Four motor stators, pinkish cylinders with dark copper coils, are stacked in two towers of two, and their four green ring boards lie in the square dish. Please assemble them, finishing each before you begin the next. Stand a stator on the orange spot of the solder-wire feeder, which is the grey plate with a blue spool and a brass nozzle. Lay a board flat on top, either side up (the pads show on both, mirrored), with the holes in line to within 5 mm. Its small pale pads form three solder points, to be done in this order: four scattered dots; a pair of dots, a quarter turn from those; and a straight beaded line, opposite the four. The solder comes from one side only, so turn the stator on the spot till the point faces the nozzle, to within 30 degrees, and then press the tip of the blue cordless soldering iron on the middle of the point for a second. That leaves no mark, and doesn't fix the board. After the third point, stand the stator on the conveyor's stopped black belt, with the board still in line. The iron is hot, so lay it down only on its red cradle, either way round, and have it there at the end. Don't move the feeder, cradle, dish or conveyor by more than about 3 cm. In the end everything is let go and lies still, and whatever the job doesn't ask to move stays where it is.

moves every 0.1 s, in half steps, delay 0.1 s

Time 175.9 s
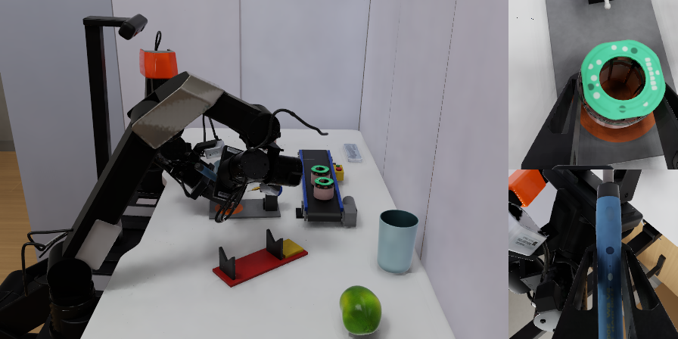C523 R478615504461551577480577439015 L485636522580559492488502401043

R505506513 L501498497
R505508513 L503498497
R504508516 L501500497
R505508517 L501500497
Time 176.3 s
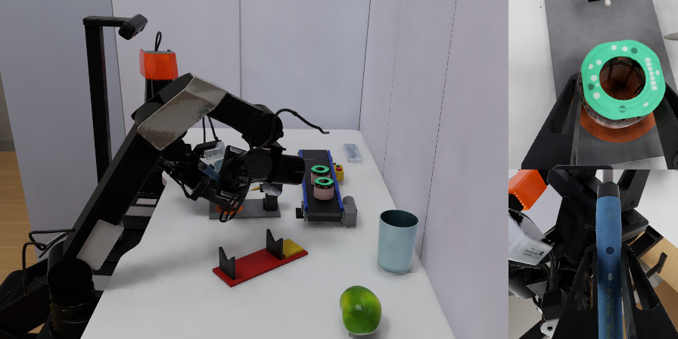C523 R479616507461551576479576439015 L486636522580559492489501401043

R504506514
R503504507 L501498497
L501496497
L501496497
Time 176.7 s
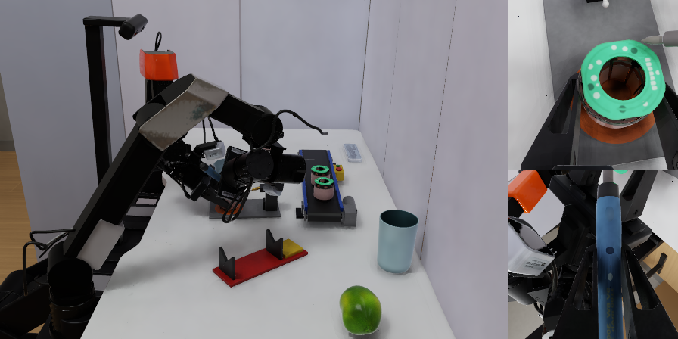C523 R479617508460551576480576439015 L486636521581559491489501401043

hold
R501506506
R500508511
R499510513
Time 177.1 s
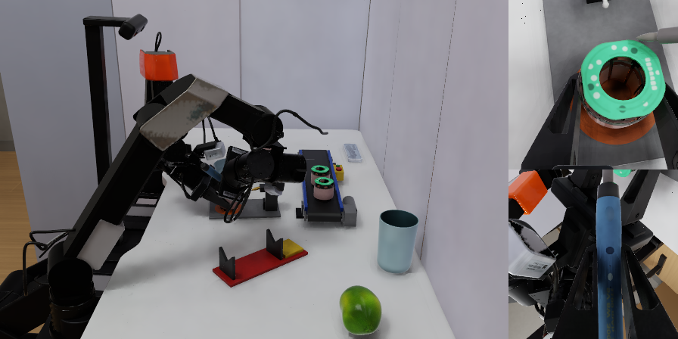C523 R480617509461551577481577439015 L486636521581558491489501401043

R499510507
R499510503
R498510501
R498512501
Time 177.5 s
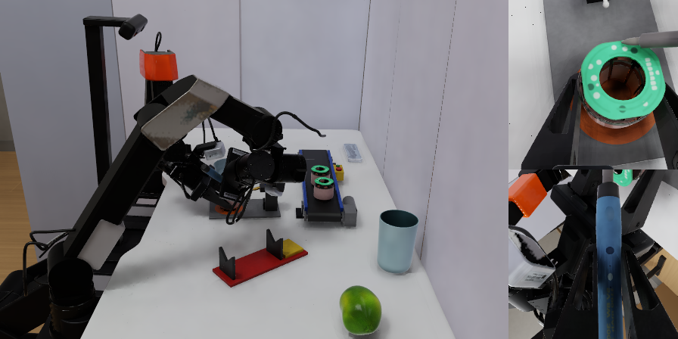C523 R480618510461551577481577439015 L486636521581558491489501401043

R497510499
R497510499
R497508499
R497508499
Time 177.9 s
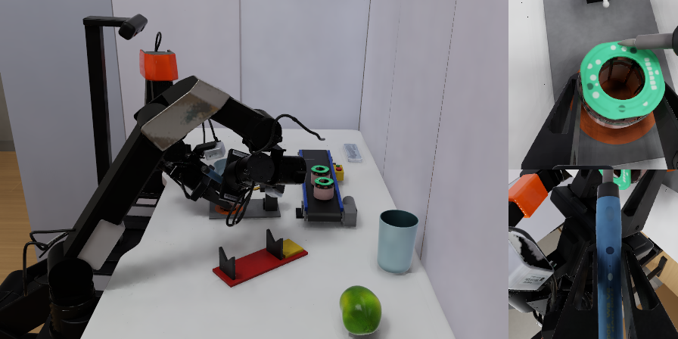C523 R480619511461550577481577440015 L486636521581558491489501401043

R497508499
R497506499
R497506499
R497506499
R497506499
R497506499
R497506499
R500504500
R500504500
R500504500
R500504500
R500504500
R500504500
hold
R500504500
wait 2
R500504500
R504500500
R508496503501500497490
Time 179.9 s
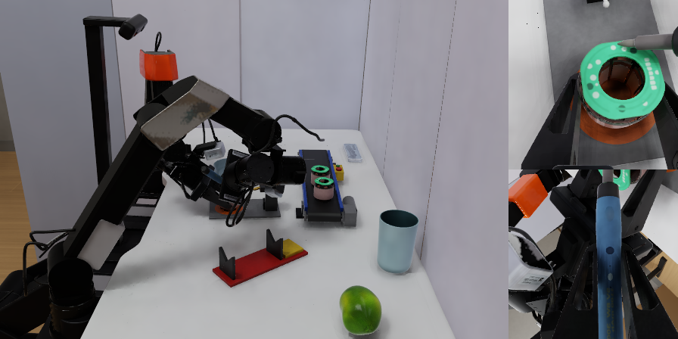C523 R480619511461550577480577440015 L486636521581558491489501401043

R510492502501500493490
R512488503502500490490
R510480502504502490490
R509472501505502487490
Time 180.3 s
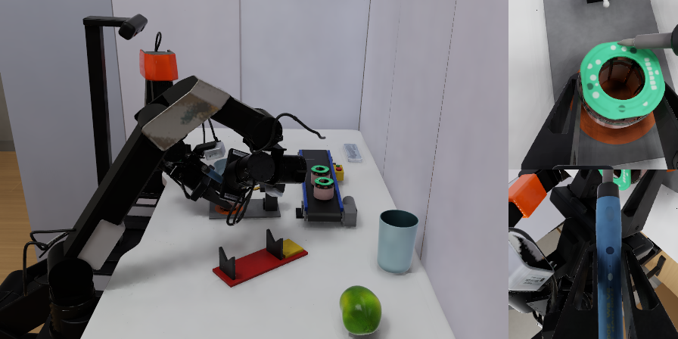C523 R480619511461551577481577439015 L486636521581558491489501401043

R509472501506502489490 L500500500500500500528
R505472502508502492490 L502502499500500500528
R505478502507502495490 L502502499501500502519
R504478500507502495490 L500504500
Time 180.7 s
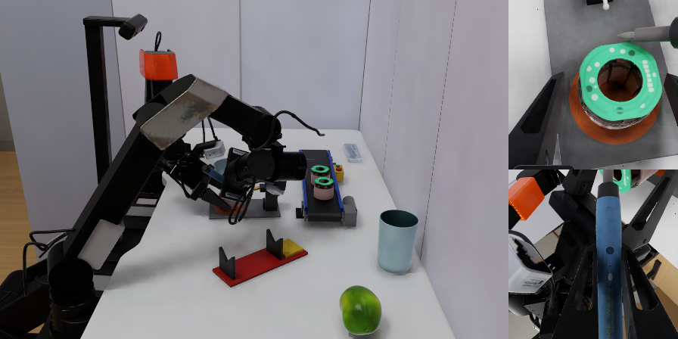C523 R481619511462552576483577439015 L486636521581558491489500401068

R504478500507502495490 L500504500
R505478502506502493490 L500504500
R503482503505500496490
R503488501 L500502500500508500500
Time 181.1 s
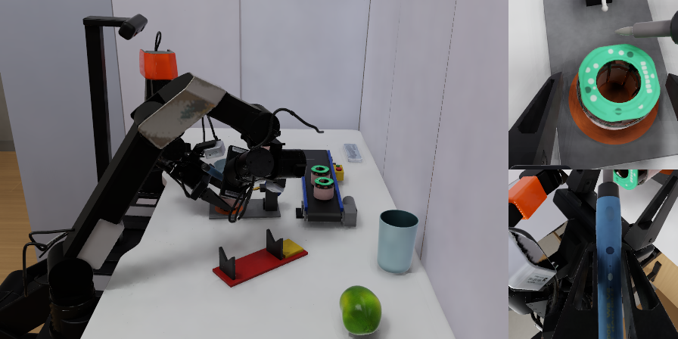C523 R481616511464552577485578440015 L486636521581558491489500401069

R502496499 L500502500500516500500
L499502503500528500500
L501496502498536501500
L502494506496538500500
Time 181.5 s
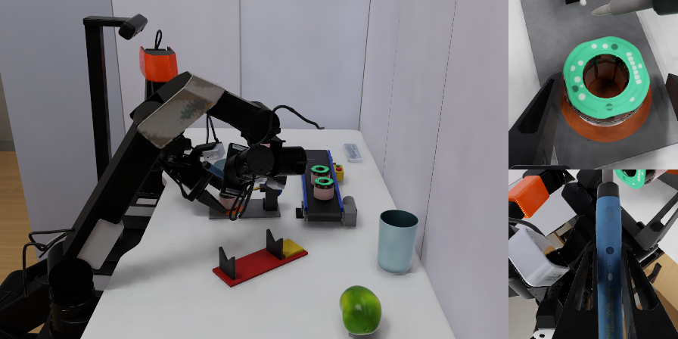C523 R481616511464552578485579440015 L485637519578559479473501404069

L503492507496536500500
L504494509497536499500
L503494507497536499500
L504494509498536501500
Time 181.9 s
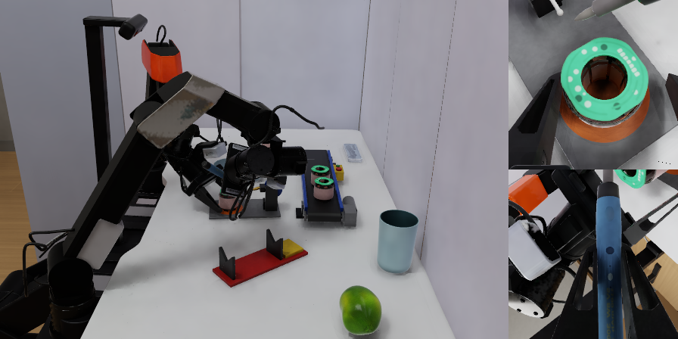C523 R481616511464551578485579440015 L484637519567558454443500418069

L504496509500536500500
L508494508499536498500
L507496506497536499500
L506498508498536501500
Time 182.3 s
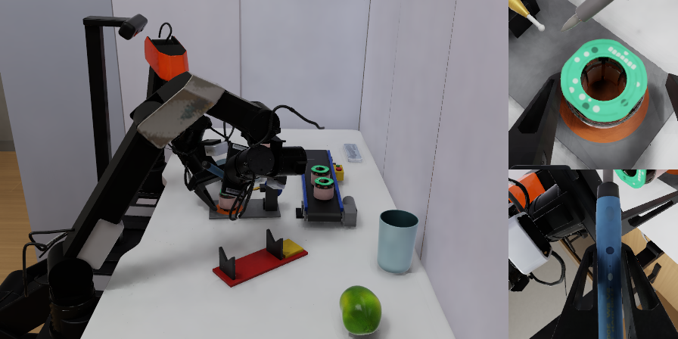C523 R481616511464551578485579441015 L483636518551558436422500437069

L507498510500536500500
L508498509499536498500
L508498508500534500500
L508500508500534500500
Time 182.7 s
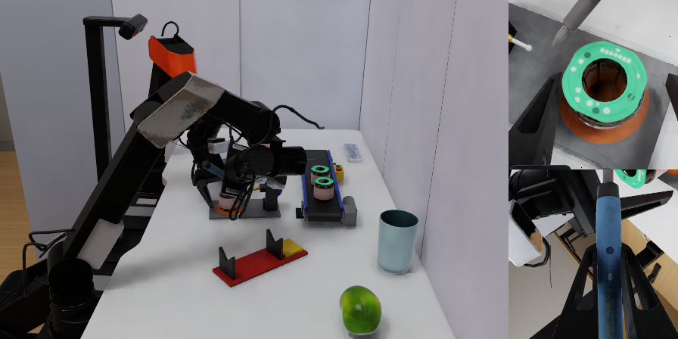C523 R481616511464551578485579441015 L482636519533558425409500459069

L509498505500536500500
L509500505500536500500
L509502505500536500500
L509504505503528501500
